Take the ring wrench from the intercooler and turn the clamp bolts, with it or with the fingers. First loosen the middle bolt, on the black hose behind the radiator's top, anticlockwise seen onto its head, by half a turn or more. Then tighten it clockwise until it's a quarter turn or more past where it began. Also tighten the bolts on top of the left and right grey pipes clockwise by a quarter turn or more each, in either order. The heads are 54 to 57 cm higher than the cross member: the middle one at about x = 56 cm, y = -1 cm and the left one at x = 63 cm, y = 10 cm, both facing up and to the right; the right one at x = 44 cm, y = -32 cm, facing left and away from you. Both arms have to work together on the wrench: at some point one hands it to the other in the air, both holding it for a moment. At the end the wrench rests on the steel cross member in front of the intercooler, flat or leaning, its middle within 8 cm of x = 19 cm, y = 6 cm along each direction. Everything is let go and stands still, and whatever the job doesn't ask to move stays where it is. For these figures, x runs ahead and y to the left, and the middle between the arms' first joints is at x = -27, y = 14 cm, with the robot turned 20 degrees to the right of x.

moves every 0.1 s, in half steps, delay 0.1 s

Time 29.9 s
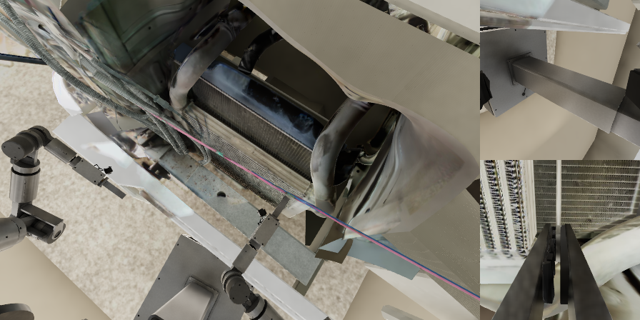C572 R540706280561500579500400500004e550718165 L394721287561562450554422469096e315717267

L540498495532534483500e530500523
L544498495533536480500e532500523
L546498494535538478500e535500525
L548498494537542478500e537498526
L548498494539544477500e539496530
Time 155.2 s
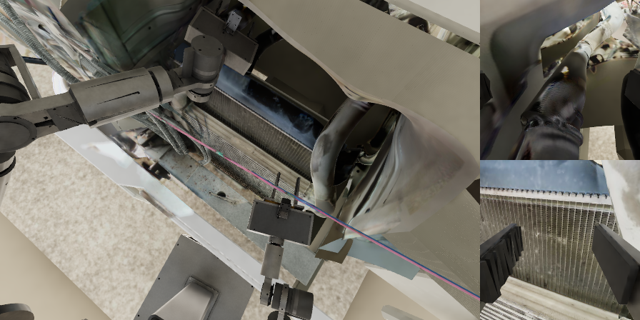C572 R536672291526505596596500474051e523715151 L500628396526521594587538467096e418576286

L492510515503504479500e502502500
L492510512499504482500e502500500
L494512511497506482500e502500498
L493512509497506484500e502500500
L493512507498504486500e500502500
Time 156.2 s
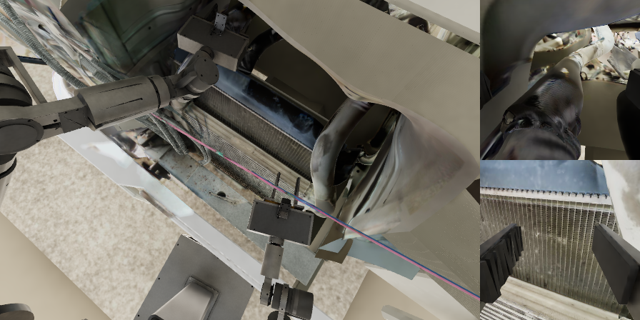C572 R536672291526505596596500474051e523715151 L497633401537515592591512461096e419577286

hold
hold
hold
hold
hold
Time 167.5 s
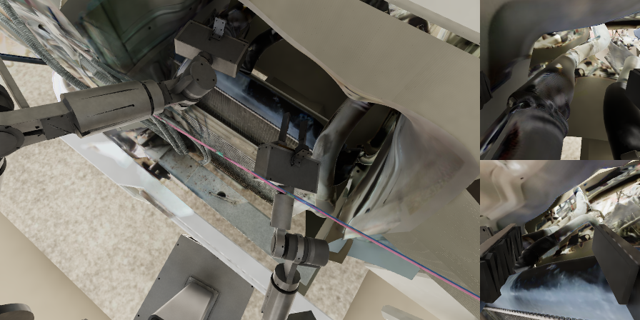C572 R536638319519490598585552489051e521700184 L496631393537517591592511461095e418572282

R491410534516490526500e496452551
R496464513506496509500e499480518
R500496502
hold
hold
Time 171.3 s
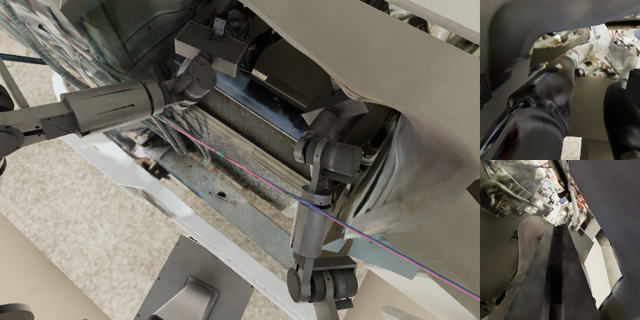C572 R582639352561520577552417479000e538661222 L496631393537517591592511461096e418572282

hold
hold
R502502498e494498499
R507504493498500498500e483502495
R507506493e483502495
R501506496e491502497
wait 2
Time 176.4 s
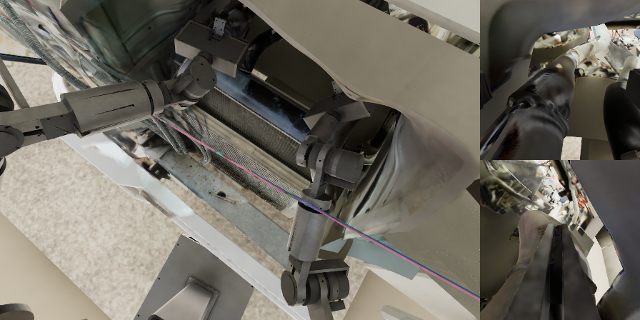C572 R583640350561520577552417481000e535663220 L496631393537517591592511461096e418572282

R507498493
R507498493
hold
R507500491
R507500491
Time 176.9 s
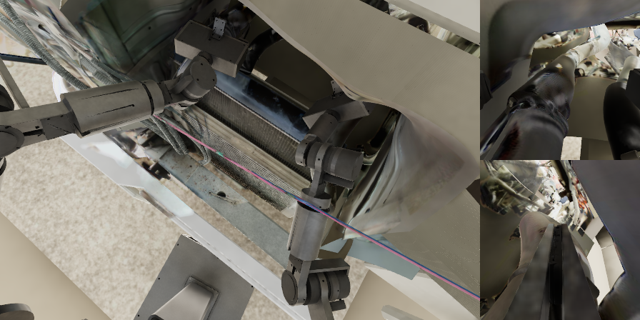C572 R583640350561520577552417480000e535663220 L496631393537517591592511461096e418572282

hold
R507500491
R507500491
hold
R509502490
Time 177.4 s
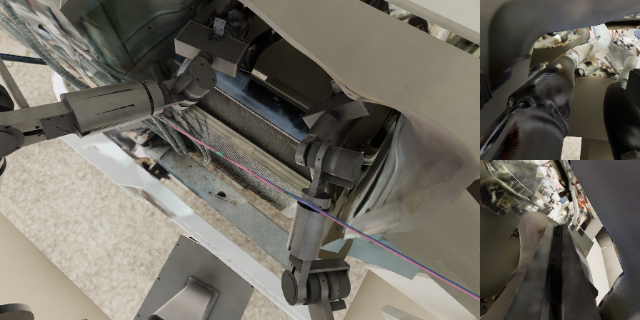C572 R583640350561520577552417481000e535663220 L496631393537517591592511461096e418572282

R509502490
R502502498
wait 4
R502500498e500500500
R499500494e500502498
R499500494e500504498
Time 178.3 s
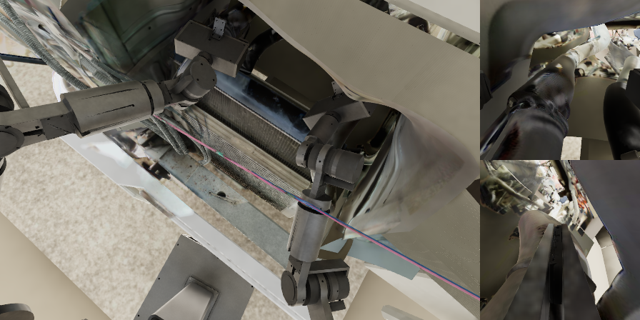C572 R583640350561520577552417481000e535664220 L496631393537517591592511461096e418572282

R502496488e497506496
hold
R507496491
R507498491
hold
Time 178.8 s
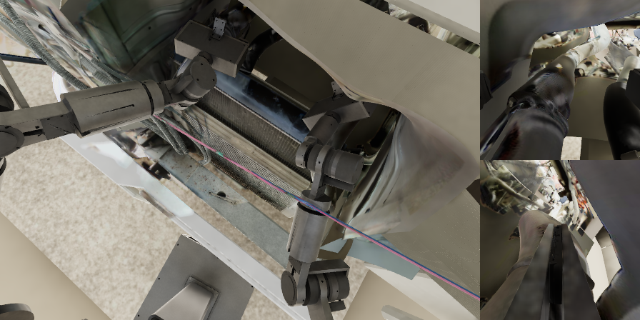C572 R582640350561520577552417481000e535664220 L496631393537517591592511461096e418572282

R508498488
R508498488
R502502498
R508500488
hold
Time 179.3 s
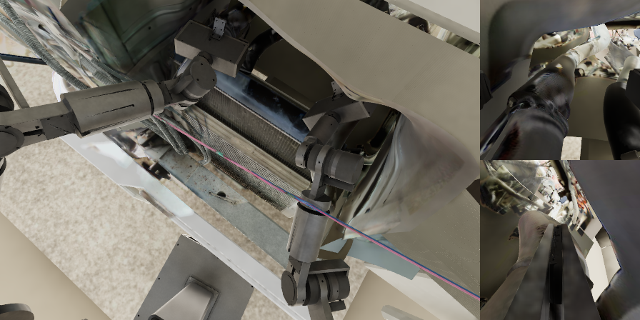C572 R582640350561520577552417481000e535664220 L496631393537517591592511461096e418572282

R508500488
R508502488
R505494493e498502498
R502502498
hold
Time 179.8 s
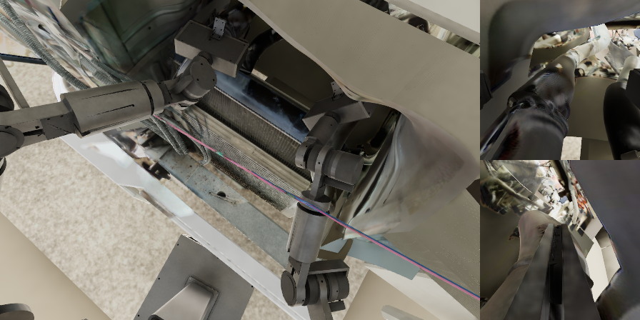C572 R582639349561520577552417480000e535664220 L496631393537517591592511461096e418572282

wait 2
R502500498e500500500
R501500494e500502498
R499500494e500502498
R500500500
R500500500
R498500498
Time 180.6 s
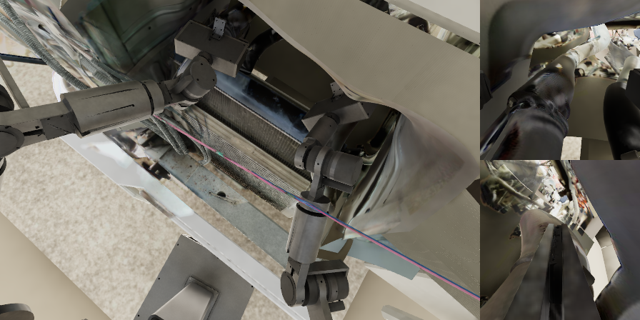C572 R582640348561520577552417481000e535664219 L496631393537517591592511461096e418572282

R498500500
R501500504
hold
hold
hold
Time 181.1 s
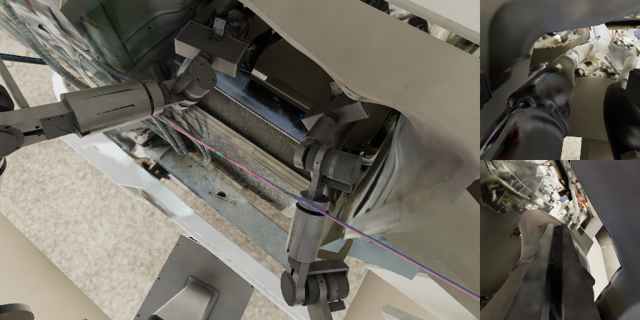C572 R582640349561520576552417480000e535664220 L496631393537517591592511461096e418572282

hold
R498498502e500498502
R495496505e503492504
R493494505e503492506
R496496503e501494504
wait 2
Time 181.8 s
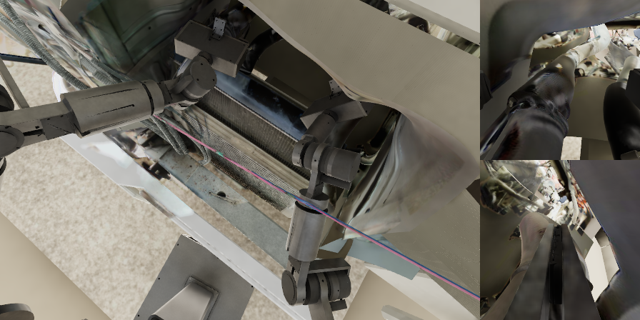C572 R581639349561520576552417480000e535663220 L496631393537517591592511461096e418572282

hold
hold
R504502499e500500500
R510502498e500502500
R510502498e500500500
R504502499e500500500
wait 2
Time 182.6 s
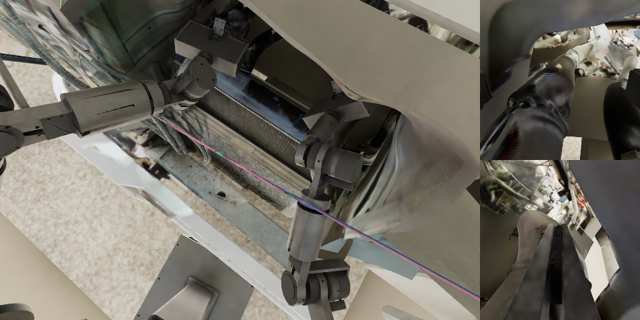C572 R582639349561520576552417480000e535663220 L496631393537517591592511461096e418572282

hold
hold
Re500500500
R502502498e500502500
R504502497e500502498
Re500500500
hold
hold
hold
hold
Re500500500
Re500500500
R502502500e500500500
Re500500500
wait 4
Re500500500
R502502498e500500500
Re500500500
Re502500500
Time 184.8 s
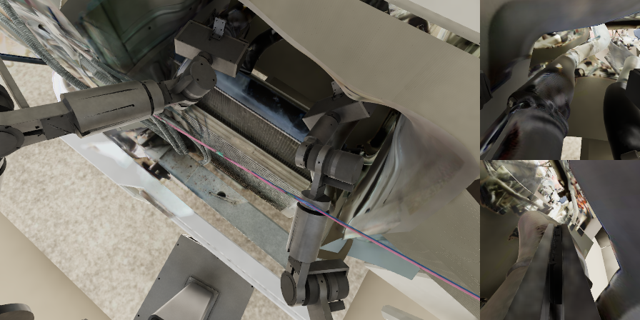C572 R582639349561520577552417480000e535664220 L496631393537517591592511461096e418572282

hold
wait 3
R502500498e500500500
R499498496e500502500
R499498494e500502500
Re500502500
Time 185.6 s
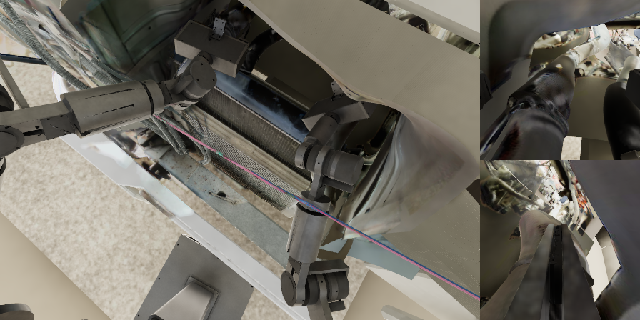C572 R582640349561520577552417480000e535664220 L496631393537517591592511461096e418572282

R503498495
R505496491
hold
hold
R507496493
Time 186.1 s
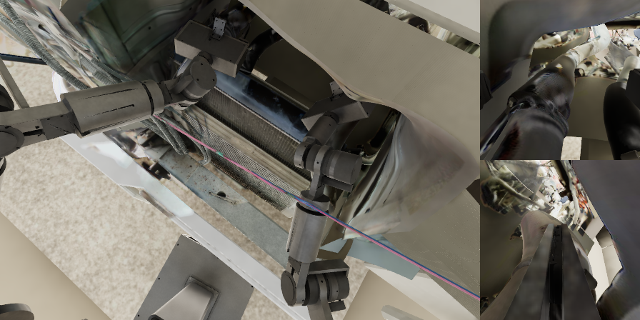C572 R582640349561520577552417481000e535664220 L496631393537517591592511461096e418572282

R507496493
hold
R507498491
R507498491
hold
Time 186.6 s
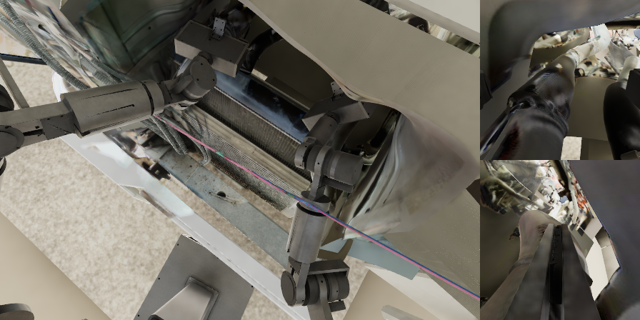C572 R582639349561520577552417480000e535664220 L496631393537517591592511461096e418572282

R506498489
R506498489
hold
hold
hold
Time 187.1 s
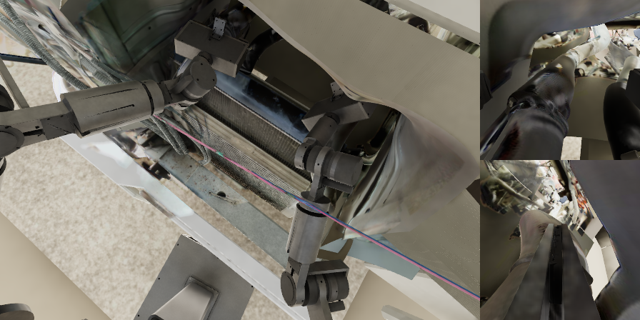C572 R582639348561520577552417480000e535664219 L496631393537517591592511461096e418572282

Re500500500
R499498496e500502500
R499498494e500502498
R502496489e500504498
R503496491
hold
R506494487
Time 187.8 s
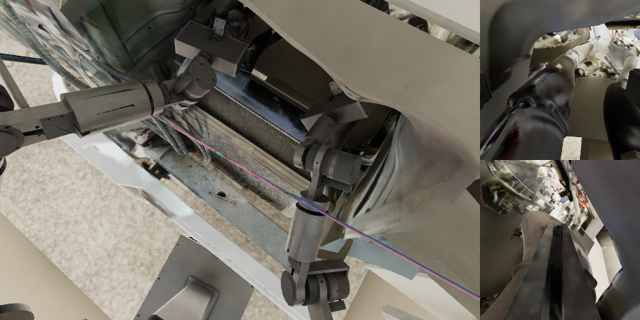C572 R581640349561520577552417481000e535664220 L496631393537517591592511461096e418572282

R506494487
hold
R506494489
R506496489
R505498493
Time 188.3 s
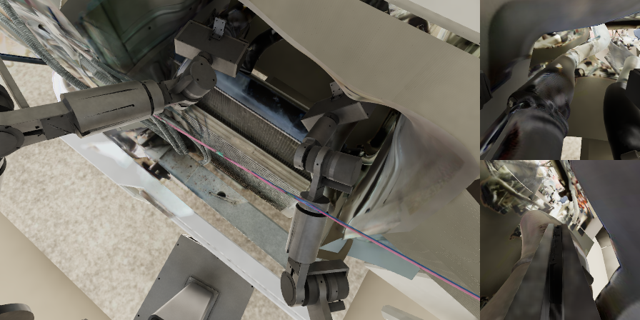C572 R581639348561520577552417480000e535665219 L496631393537517591592511461096e418572282

hold
hold
hold
R498498502e500496502
R493496507e503490506
R493494507e503490506
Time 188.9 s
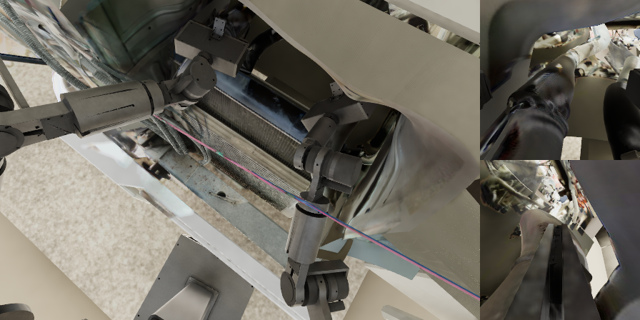C572 R581639348561520577552417480000e535665219 L496631393537517591592511461096e418572282

R496496503e501494504
hold
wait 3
R488500492505498505500e493510493
R461500472513494518500e480534477
R440498457519490527500e470548466
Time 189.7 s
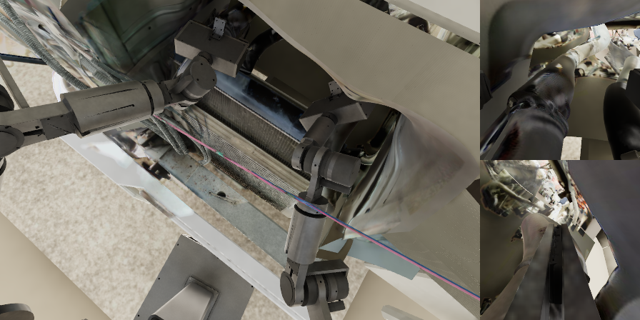C572 R578638347559520578555420478000e534665219 L496631393537517591592511461096e418572282

R449498464516492522500e475540470
R479502483506496509500e489518486
R495500497
hold
hold
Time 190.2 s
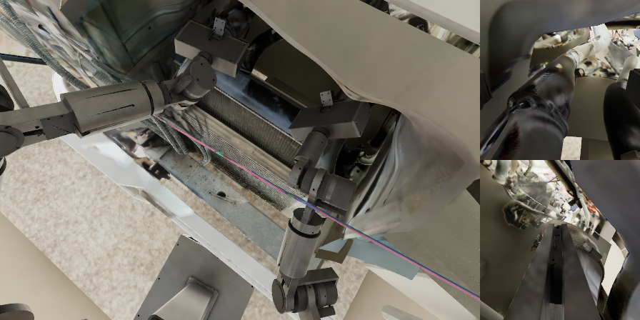C572 R570638341553520582566429475000e530673214 L496631393537517591592511461096e418572282

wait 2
R482500503511492502500e498520486
R451494500530478511500e490556461
R452494492533476513500e489560455
R483502493513490506500e494528477
R500504498
hold
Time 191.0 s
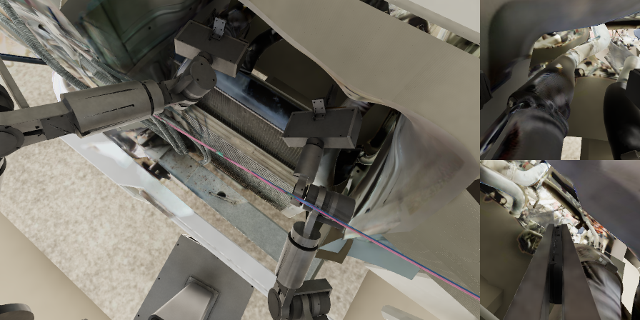C572 R563636341541508591574438472000e528681207 L496631393537517591592511461096e418572282

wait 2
R500500500500500500540
R500500500500500500540
R500500500500500500540
R500500500500500500540
R500500500500500500540
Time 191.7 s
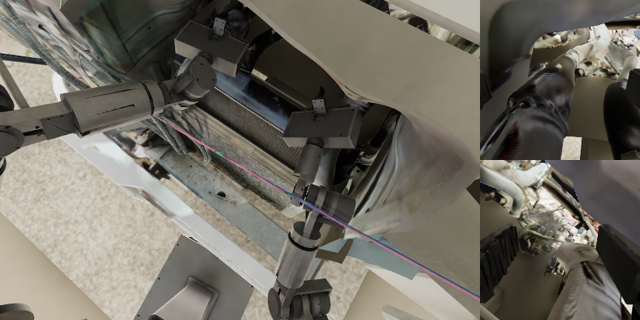C572 R563636341541508591574439472067e528681207 L496631393537517591592511461096e418572282

R500500500500500500520
hold
hold
hold
hold
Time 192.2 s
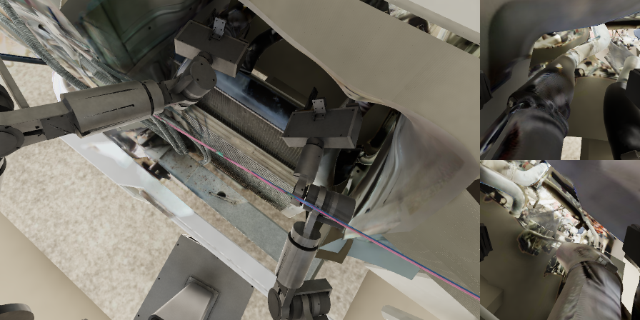C572 R563636341541508591574439472097e528681207 L496631393537517591592511461096e418572282

hold
hold
hold
hold
hold
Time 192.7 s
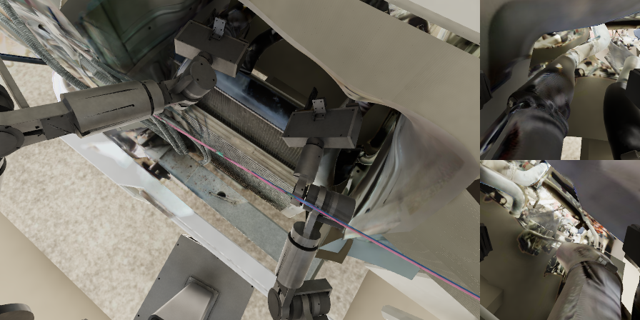C572 R563636341541508591574439472097e528681207 L496631393537517591592511461096e418572282

hold
hold
hold
hold
hold
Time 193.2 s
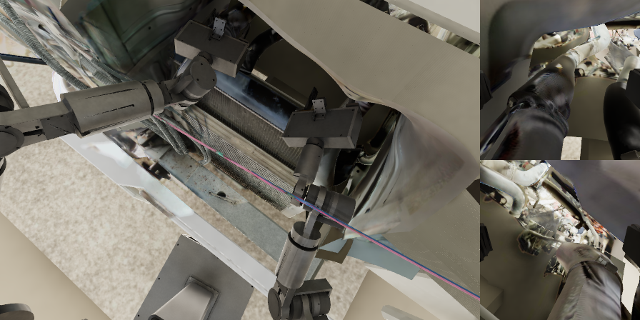C572 R563636341541508591574439472097e528681207 L496631393537517591592511461096e418572282

done
